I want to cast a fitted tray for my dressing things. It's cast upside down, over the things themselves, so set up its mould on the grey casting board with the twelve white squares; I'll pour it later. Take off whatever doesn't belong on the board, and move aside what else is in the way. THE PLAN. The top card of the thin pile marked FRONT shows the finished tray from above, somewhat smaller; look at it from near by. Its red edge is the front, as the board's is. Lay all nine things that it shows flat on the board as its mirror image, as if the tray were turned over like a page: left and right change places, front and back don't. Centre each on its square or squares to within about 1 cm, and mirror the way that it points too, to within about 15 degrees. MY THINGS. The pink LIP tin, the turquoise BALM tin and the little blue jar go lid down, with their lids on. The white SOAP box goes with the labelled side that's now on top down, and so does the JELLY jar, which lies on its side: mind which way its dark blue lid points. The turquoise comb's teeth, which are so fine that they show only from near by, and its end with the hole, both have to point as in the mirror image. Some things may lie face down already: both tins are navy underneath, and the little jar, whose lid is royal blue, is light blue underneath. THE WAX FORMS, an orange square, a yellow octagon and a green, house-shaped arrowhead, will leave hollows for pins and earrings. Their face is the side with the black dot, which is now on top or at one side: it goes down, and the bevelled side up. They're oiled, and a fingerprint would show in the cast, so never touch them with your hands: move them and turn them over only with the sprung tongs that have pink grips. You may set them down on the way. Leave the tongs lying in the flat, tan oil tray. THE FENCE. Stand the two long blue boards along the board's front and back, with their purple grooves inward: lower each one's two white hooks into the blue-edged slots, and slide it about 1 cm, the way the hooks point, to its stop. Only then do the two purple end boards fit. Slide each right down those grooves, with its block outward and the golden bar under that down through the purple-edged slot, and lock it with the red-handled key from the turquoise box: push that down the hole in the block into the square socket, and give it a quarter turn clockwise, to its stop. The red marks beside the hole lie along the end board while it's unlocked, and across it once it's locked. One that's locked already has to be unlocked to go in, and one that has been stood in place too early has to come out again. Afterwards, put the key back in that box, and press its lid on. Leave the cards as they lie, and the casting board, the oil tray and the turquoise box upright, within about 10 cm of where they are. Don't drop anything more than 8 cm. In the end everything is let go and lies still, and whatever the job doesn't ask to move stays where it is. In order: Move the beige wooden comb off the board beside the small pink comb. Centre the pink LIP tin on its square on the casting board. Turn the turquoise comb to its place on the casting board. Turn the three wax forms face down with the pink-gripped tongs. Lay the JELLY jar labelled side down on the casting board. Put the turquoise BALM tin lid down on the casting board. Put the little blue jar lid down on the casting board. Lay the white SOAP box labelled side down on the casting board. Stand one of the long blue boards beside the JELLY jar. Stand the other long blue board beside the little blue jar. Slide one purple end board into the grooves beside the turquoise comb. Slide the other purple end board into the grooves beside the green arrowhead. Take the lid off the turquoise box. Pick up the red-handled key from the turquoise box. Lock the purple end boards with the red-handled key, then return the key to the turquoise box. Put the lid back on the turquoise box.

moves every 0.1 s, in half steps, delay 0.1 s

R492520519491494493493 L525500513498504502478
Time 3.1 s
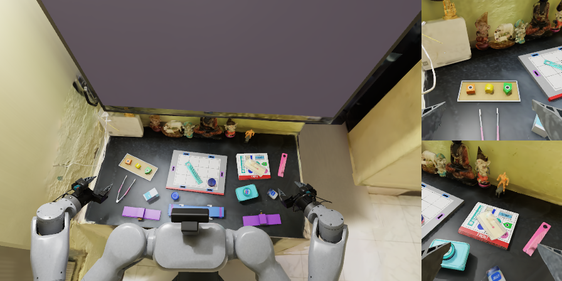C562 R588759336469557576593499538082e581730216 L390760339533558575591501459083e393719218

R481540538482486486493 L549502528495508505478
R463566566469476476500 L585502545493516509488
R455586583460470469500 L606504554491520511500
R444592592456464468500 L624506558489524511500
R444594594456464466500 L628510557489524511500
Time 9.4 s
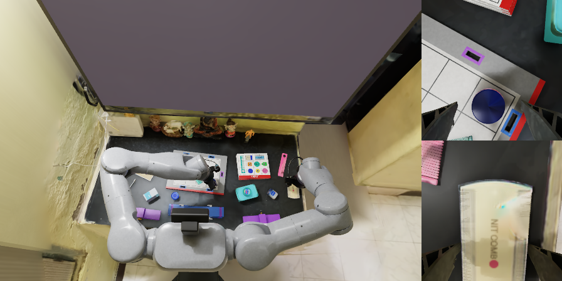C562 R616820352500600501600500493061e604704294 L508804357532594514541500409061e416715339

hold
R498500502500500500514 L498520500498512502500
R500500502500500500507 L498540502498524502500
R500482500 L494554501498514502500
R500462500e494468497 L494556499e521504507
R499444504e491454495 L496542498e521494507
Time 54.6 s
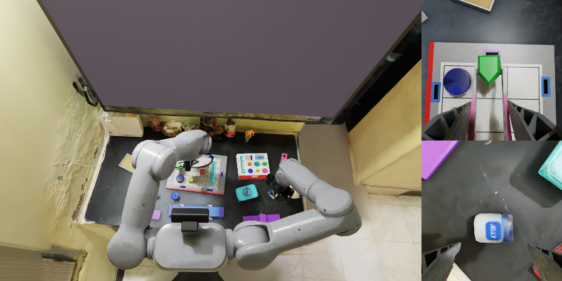C562 R587807343500600499426500567063e599687291 L476796374470595503510500600034e460678328

L502556498e481550536
L507540493
L502516500
L500504500
hold
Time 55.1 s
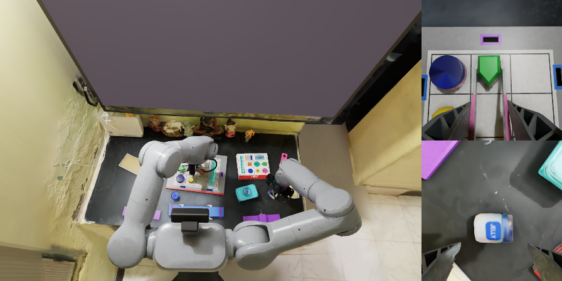C562 R587807343500600499426500567063e599687291 L478806374467594503511501599034e462687333

hold
hold
L500500502502500500514
L500500502502500500507
hold
hold
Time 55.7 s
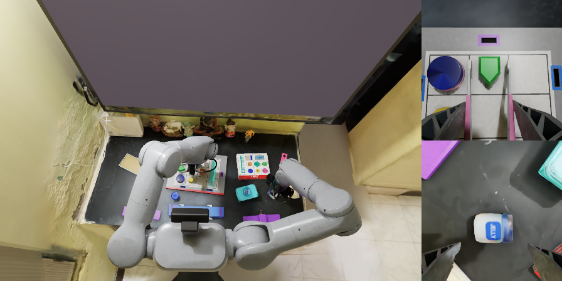C562 R587807343500600499426500567063e599687291 L478806375466594504511500599044e462687333

hold
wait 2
L500472500
L500446500
L467440508503506506500
L432450510506510515500
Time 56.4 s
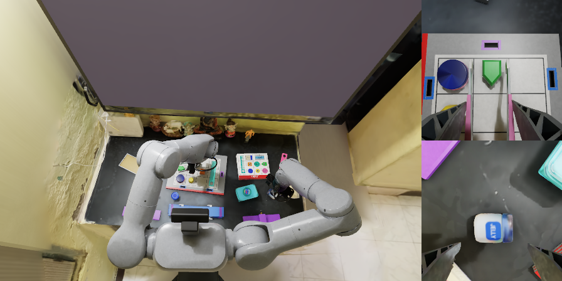C562 R587807343500600499426500567063e599687291 L477800374466594504512500599043e461683331

L394480511507512523500e472476494
L373506512509514527500e473494505
L367522503506514529500
L367522503506514531500
L365520503506514531500
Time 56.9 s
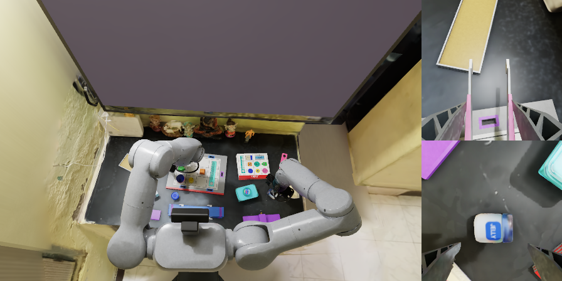C562 R587807343500600499426500567063e599687291 L448797378447583517525496597043e457679330

L365520503506514531500
L365522503504514531500
L365522503504514529500
L381536499505512525500
L398550497503510523500
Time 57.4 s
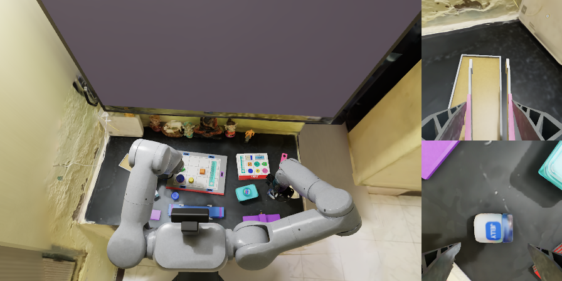C562 R587807343500600499426500567063e599687291 L415802381431565531539498592043e454686335

L444568495500506512500
L480574496e514574520
L499556496e523554511
L500532500
L500514502
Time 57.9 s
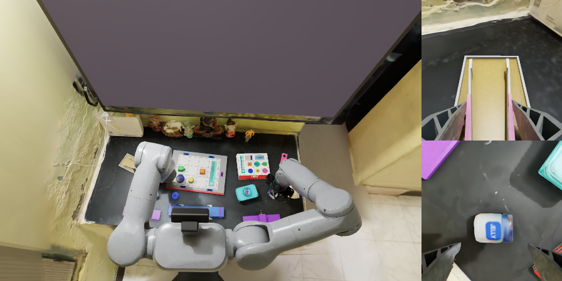C562 R587807343500600499426500567063e599687291 L405816380427559534542500591043e454700340

L500504502
hold
hold
hold
R500520498500498500500 L500500502500500502514
R500540498500496500500 L502500500500500502514
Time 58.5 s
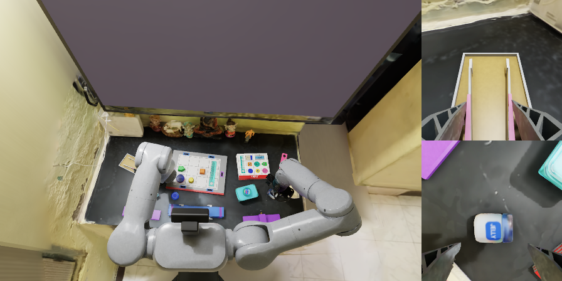C562 R587807343500600500426500567063e599687292 L405817380427559534542500591046e454701340

R499552496 L502482500500500500507
R499556496 L500462500
R499542494 L502442502
R499526494 L502436502e519444476
R500510500500500500473 L502446502e517454480
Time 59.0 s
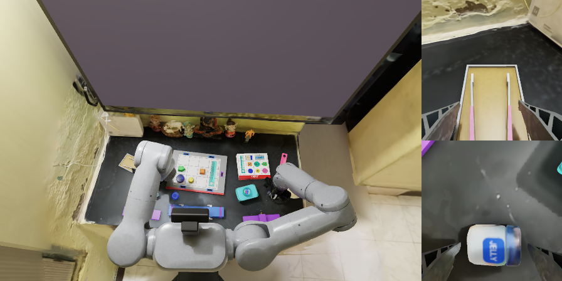C562 R587818343500600499425500566063e601694296 L405809380427560534542500591056e455695338

R500504500500500500473 L500456502
R500500502502500500484 L500478500
R500500500502500500490 L502492500
R500500500500500500490
R500500500500500500490
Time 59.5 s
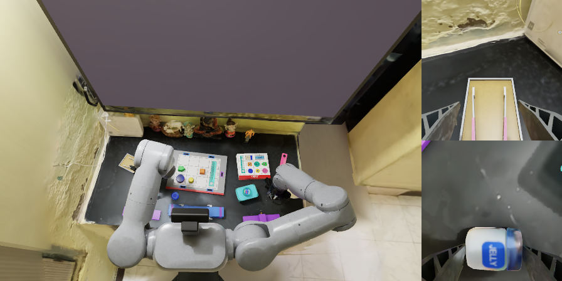C562 R587819343500600500425500566047e601694296 L405802381427559534542500591056e457688335

hold
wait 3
R500474500 L521488493492500487500
R500448500 L540476485485502472500
R477430491495508507490 L563450482479502455500
R456422478488514513490 L580440470471500442500
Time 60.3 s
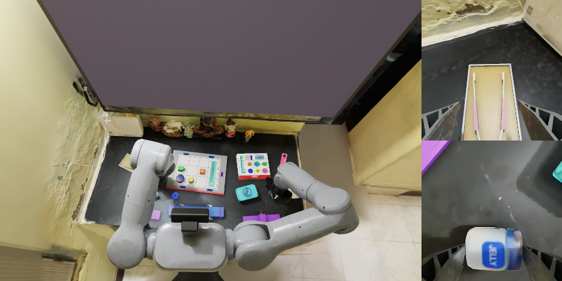C562 R586812341498600498426500567047e601691293 L412800377437573528544502590056e454680331

R427446456479522520490 L588426475472498438500e412400428
R405472440472532527490 L590428473472498436500e401428435
R396484430468534530490e509512491 L594428476472500434500
R396484430468534530490e513520490 L592430475470500436500
R391476436468536532490 L592430475470498434500
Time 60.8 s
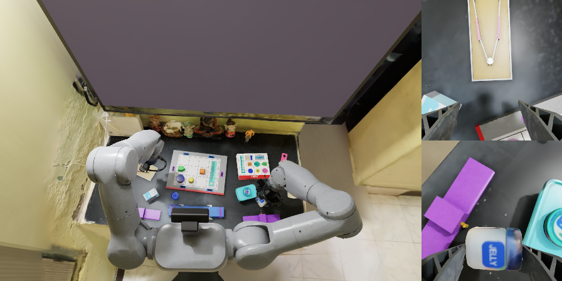C562 R564802327473594479446504584047e600687290 L436784367489599500547505588056e434661316

R393468436464536532490 L592432475470498434500
R394458444461536533490 L592434475470498436500
R394452448461536533490 L592436473468500435500
R397440455460536533490 L593436469468500433500
R398430461457536535490 L590436471468498433500
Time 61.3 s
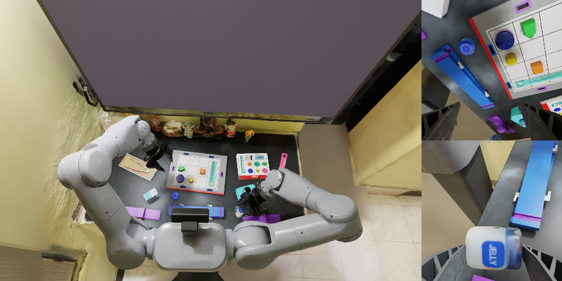C562 R535791313437570466475523594047e602691287 L461766358546584470550504587056e414667316

R402422476455538535490e517532480 L591438467466500435500
R406416482451538536490e517534478 L593438465466500435500
R411410499451540540490 L598452460469500444500
R420410510449540540490 L598464456474500450500
R436416524449540540490 L576488459483502472500
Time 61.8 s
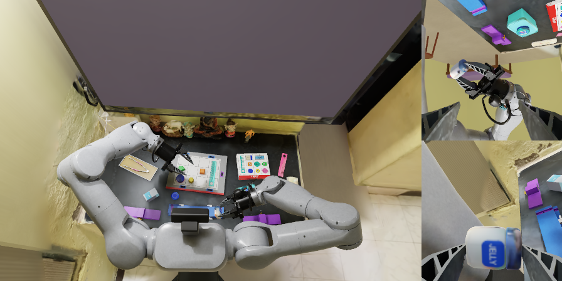C562 R511769309408528473494558581047e606698283 L486750348581535453551500586056e404681322

R447424536449542538490 L550506470493500491500
R466442548449542538490 L524506485e499510506
R477456554449542538490 L505502493e492510501
R488474563447544538490
R496482564447542538490
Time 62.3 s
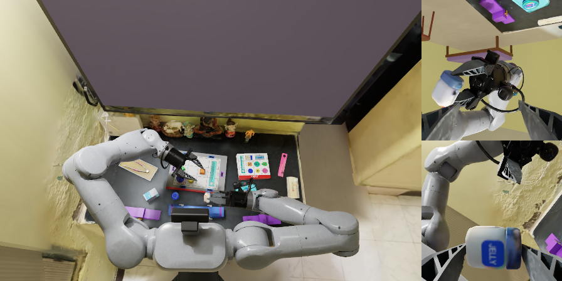C562 R501753322401489509495588547047e608709278 L495750343583526451551500586056e404685325

R504492565451540536490
R508500562456538533490
R508502547467528524490
R504500531478518517490
R502500514489510509490
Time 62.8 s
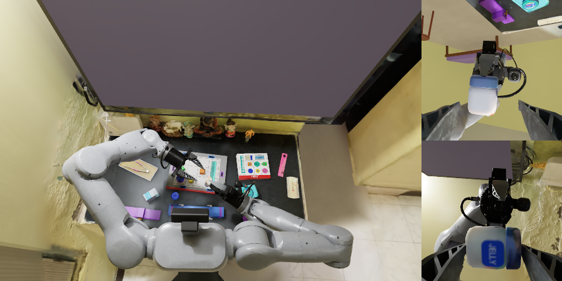C562 R502752337415475546480597515047e609724271 L495750343583526451551500586056e404685325

hold
hold
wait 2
L520506486500498498500
L542512471501496496500
L543512465
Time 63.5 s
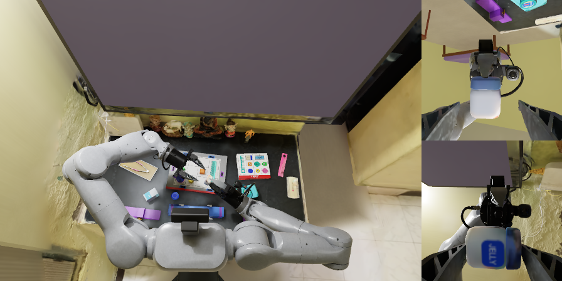C562 R502752338417474549478597513047e609726270 L498750342584525453549499587056e405685326

L538512471
L522506485500500500469
L507502493500502500469
L500500500500500500482
L500500500500500500490
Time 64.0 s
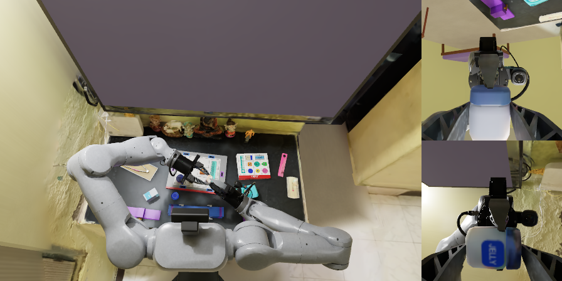C562 R502752339417474550478597513047e609725270 L504752337585525453549499587036e408684327

L500500500500500500490
L500500500500500500491
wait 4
R500498500500500500514
R500498500500500500514
R500500502500500500510
hold
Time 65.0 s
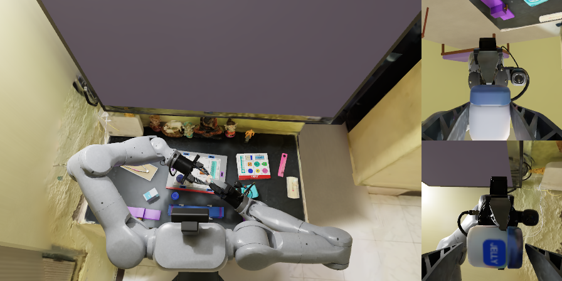C562 R502752338417474549477597512059e609725270 L504752337585525453549499587035e408684327

hold
hold
hold
R524508487
R548514472
R549528466 L488510519503498510490
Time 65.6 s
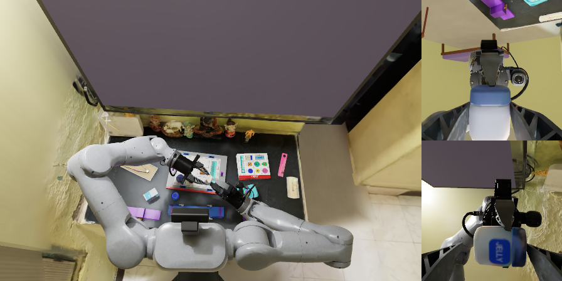C562 R506751337418472550476596514059e609721272 L504752337585525453549499587035e408684327

R542528469497498496500 L477522537506496519490
R536530486504492482500 L482554566515488540490
R530536500510486467500 L489582583520484561490
R537544507521476448500 L493590588524484568490
R547552510526470435500 L493594590524484568490
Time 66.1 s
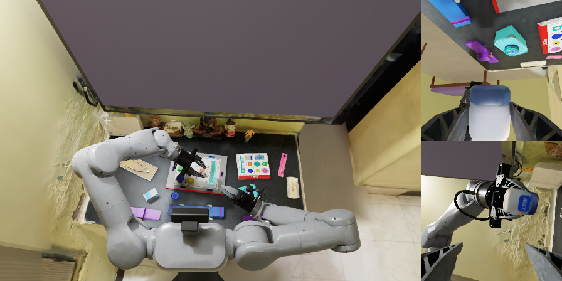C562 R515759333411484542491598518059e607704282 L501766352574557465539506592035e418678327

R557558515529468427500 L491594590521484569490
R558558517529468427500 L493594590523484569490
R558556517529468427500 L495594588523484569490
R558556517529468427500e441420535 L493596586521486569490
R558554517529468429500 L497598574519488559490e605580527
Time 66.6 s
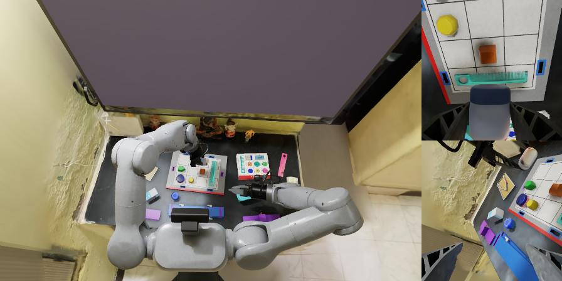C562 R529774336409536518540579546059e596682292 L497790376527596491518505598035e447677331

R559556515529468429500 L500602561514490548490e581602528
R559554515529468429500 L506594529505494523490
R555552513527468429500 L507586507501500506490
R551548512525468433500 L496558499
R547546508522470436500e442470525 L498536498e482532516
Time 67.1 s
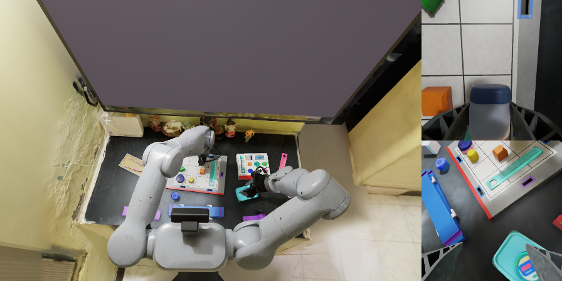C562 R545789341445583513559527576059e580667299 L497812386500600500512500599035e463696336

R536536505516478454500e464484518 L500516500e476518513
R518522500510484471500 L504506497
R508512497504492486500
R501506492
R501502496
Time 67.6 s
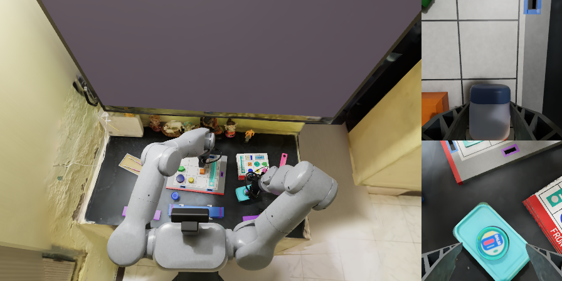C562 R552796343470594518551500586059e571663304 L497815386500600500512500599035e461699338

R501502496
hold
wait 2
R500520498500488500500 L500500500500500500514
R500540498500474500500 L500500500500500500507
R500552500500480500500 L500482500
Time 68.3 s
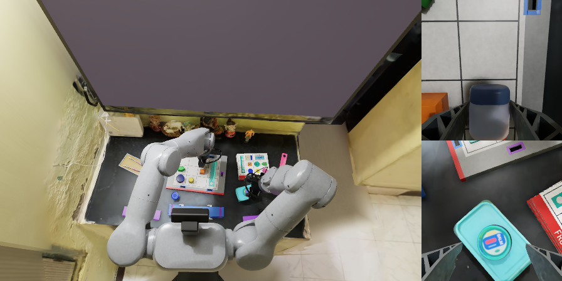C562 R552798342469594515545500589059e572665306 L497815386500600500512500599041e460699338

R500556500498492500500 L500462500
R498542498 L499442504e476464495
R498524500e517522510 L499434504e474460495
R500510502500500500472e514512500 L506444503
R499502504502500502472 L504456502
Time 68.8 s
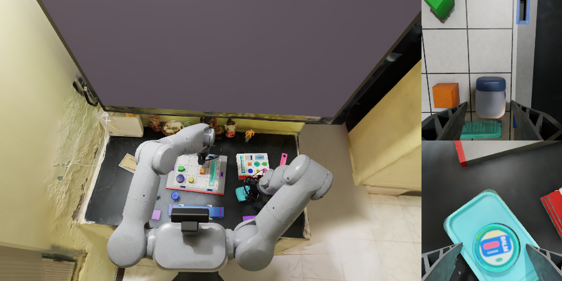C562 R552808342469594512539501592054e575672313 L497804386499600499511501599042e457693337

R499500504502500500484 L500478500
R502500502500500500490 L500492502
R500500502500500500490
R500500502500500500490
hold
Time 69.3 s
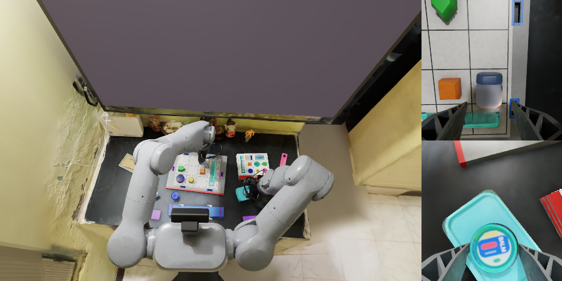C562 R552808342468594513539501592043e576672312 L497800386500600500512500599042e455689336

R500472502 L496480483498502486520
R502442502 L490460466498502471520
R484414502494510517490 L480430447496502455511
R464402501486518534490 L477414429493504441500
R447414505480526550490 L471404424492504434500
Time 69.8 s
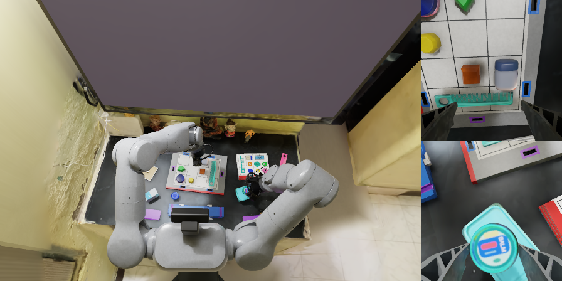C562 R549796341460591509543510590043e576667305 L495791378525597497515500599061e439681332

R437432504474532561490e572534457 L472402420492504433500
R436442498469536567490e581556464 L470400420493504431500
R429440501471536569490 L470402420492504433500
R432442497469536567490 L470402422492502433500
R432444493467534568490 L472402422493502431500
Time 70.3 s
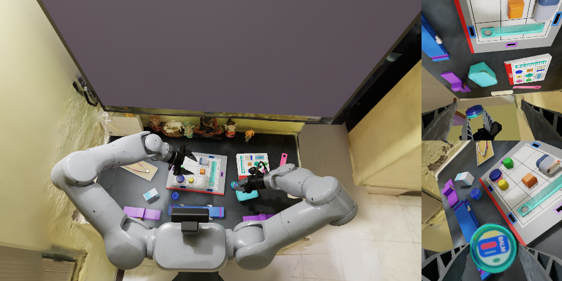C562 R532778341419558507547558566043e590675296 L489766357576564488520495598062e399679317

R431444491467534568490 L493416427494502437500
R429444491467534568490e557586465 L515430429493502443500
R429442489467534570490e556596459 L530466451494502467500
R429438491469534573490 L537498476497502490500
R433440489469532569490 L526502489
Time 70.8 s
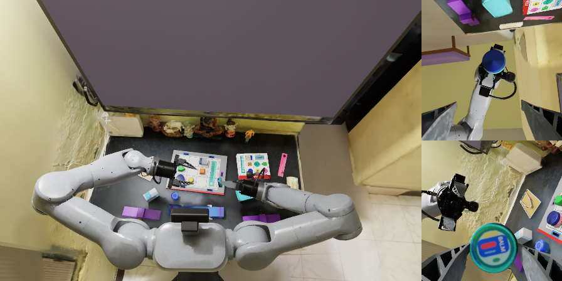C562 R514763340404506527515594532043e603696287 L491750341596524484518491598062e382691305

R438444492470532565490 L509502493
R454456494478524550490
R474464499485520536490
R491476505493514521490e489564444
R498486502499504508490
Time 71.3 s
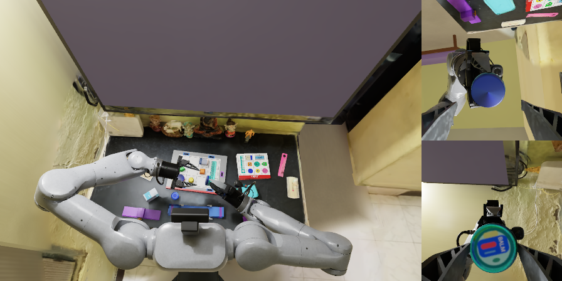C562 R502753338416476549480597513043e608728266 L493750340596524483520491598062e383690307

R500494500
R498496500
hold
hold
hold
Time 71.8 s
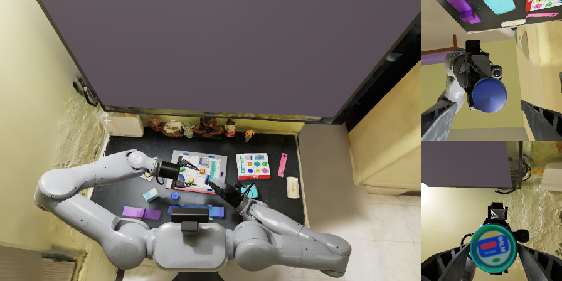C562 R502752339417474549478597513043e608730265 L493750340596524483520491598062e384690308

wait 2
L523506495500496500500
L545512492500494498500
L548514484
L542512485
L523506491500500500470
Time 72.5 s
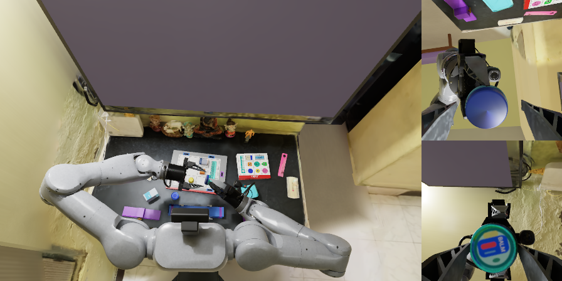C562 R502752339417474549478597513043e608730265 L501752339596523486516491598062e387690312

L507502495500500500470
L500500500498500500483
L500500500498500500490
L500500500500500500490
L500500502500500500491
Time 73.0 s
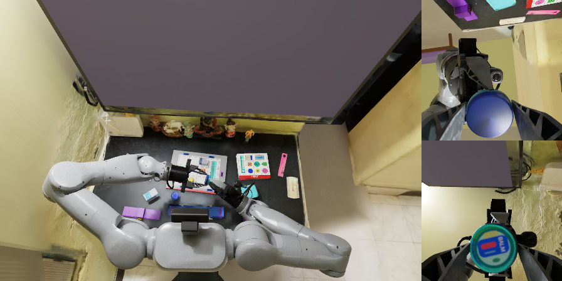C562 R502752339417474549478597513043e608730265 L503752338596523486517491598042e388690314

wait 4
R500500500500500500514
R500500500500500500514
R502500500500500500510
hold
hold
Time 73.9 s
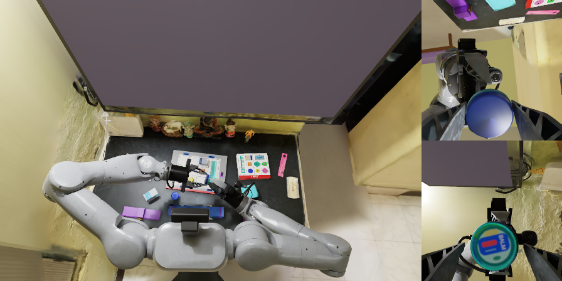C562 R502752339417474549478597513055e608728267 L503752339596523486517491598042e388690314

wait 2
R524508487
R546514472
R541532461497494496500 L483514510505504511490
R530540457493490491500e487436569 L467526522509510521490
R524520483 L464554546521518539490
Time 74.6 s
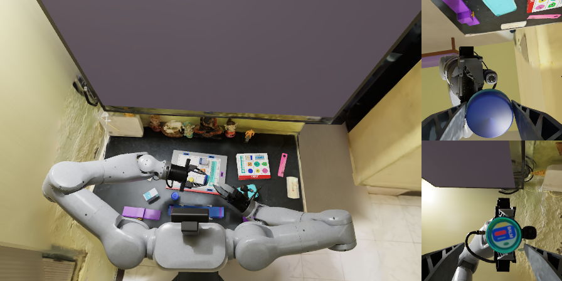C562 R510754334418473550476596513056e608712283 L501754339595528484520490598042e390689315

R506506497 L466580562531524556490
L469590569534528563490
L471590569534530563490
L469592569534532563490
L469592567532532563490
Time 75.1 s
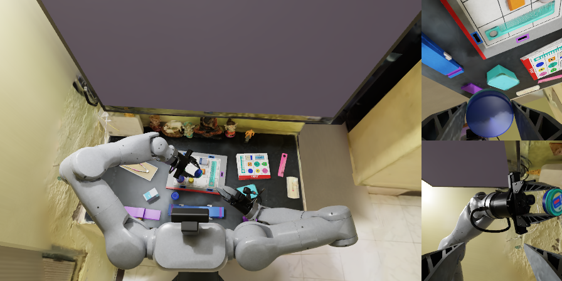C562 R512755333417474549477597512056e607709285 L491776355562576479549483585042e408679324

L469592567532530565490
L470594565532530565490
L473598557527528556490
Re503506490 L476600547524524549490
Re503506488 L487594525513512528490
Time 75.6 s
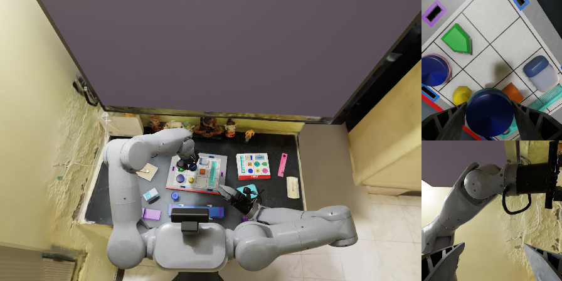C562 R512755333417474549478597512056e607709285 L483801372509600496576496565042e438680333

L498584504503504508490
L494558501
L496536498
L500514502
L498504500
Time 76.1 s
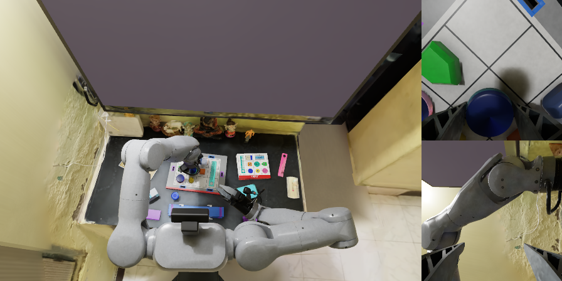C562 R512755333417474550477597512056e607709284 L482816374501600499578500562042e447690338

hold
hold
hold
hold
L498500502500500500514
L498500502500500500507
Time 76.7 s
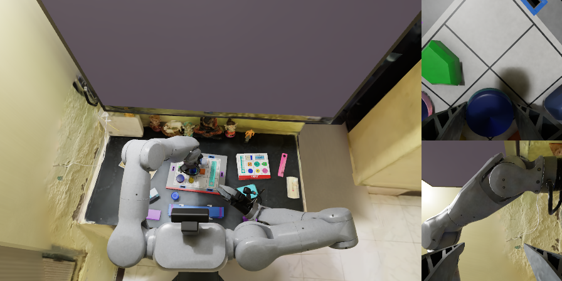C562 R512755333417474549477597512056e608709284 L482816374500600499578500562044e447691338

hold
hold
hold
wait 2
L500470500
L500440500
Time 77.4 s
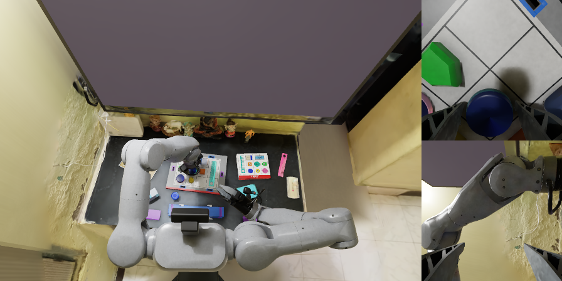C562 R512755333417474549478597512056e608709284 L481815374500600499578500562049e446689337

L487428476502492500505
L471432446502484500505
L449466409500476500500
L435498389500468500500
L427514378496466501500
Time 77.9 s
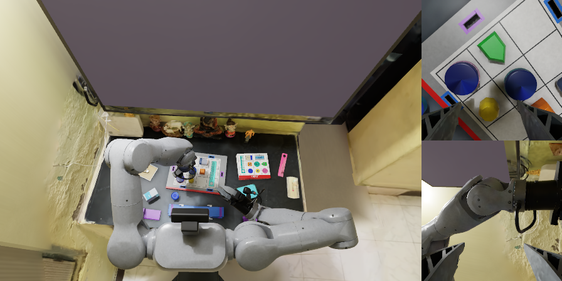C562 R512755333417474549478597512056e608709284 L474803361500600501568499573053e438675330

L432512383498468500500
L451508411498478500500
L466506435498486502500
L483502472500492500500
L494500487
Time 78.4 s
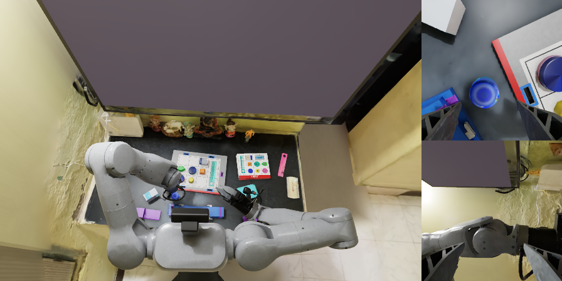C562 R512755333417474549477597512056e608709284 L461806340500600500551500586053e428671326

hold
hold
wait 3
L500520500500504500500
L500540502500508500500
L498552498
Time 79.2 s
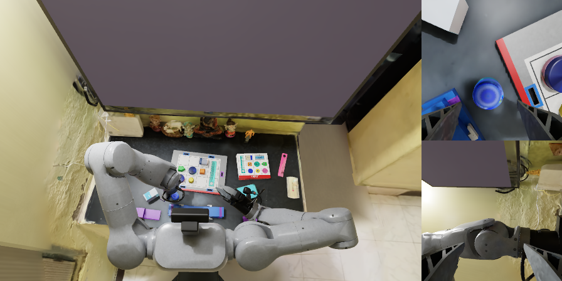C562 R512755333417474549477597512056e608709284 L461808340501600501552499585053e428672327

L498554498
L499540496
L498524498
L498512500500500502473
L498506500500500502473
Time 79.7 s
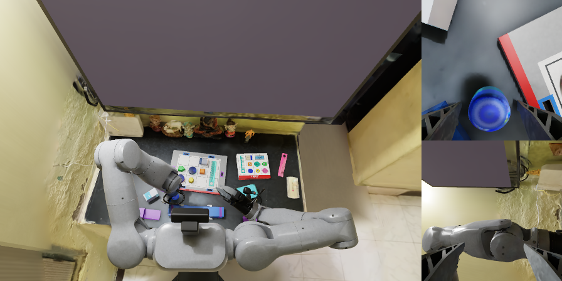C562 R512755333417474549477597512056e608709284 L461817339500600500553500585048e430680332

L500502500500500500485
L500502500500500500490
L500502500500500500490
L500502500500500500490
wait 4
R498500504501486496500 L500474500
R495500507499474492500 L500446500
R492498517500458484500 L514414504496496485490
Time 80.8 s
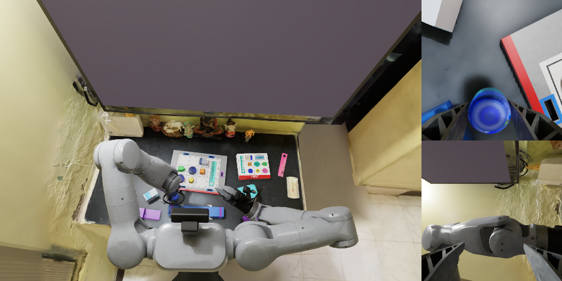C562 R512755333414476544478597510056e607708286 L460815339500600499553501585037e428678330

R485498522498446482500 L526396503492490471490
R468494526501446480500 L537398509490482450490
R453496522498450482500 L548408506486478436490
R450498512500470488500e470488559 L546414504482476433490
R455500504501488494500e484500534 L550414504482476433490
